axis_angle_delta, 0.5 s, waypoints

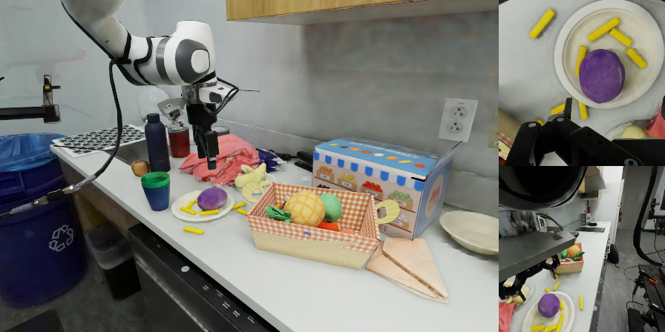R 603 267 137, 0 0 -100, 32 95 0, 88. Camera 189 -360 432, 62 68 -38, 73 -68 -3

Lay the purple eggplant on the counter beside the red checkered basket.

position: 0.4 -0.6 -11.6; rotation: -0.02 0.07 1.00 3.1
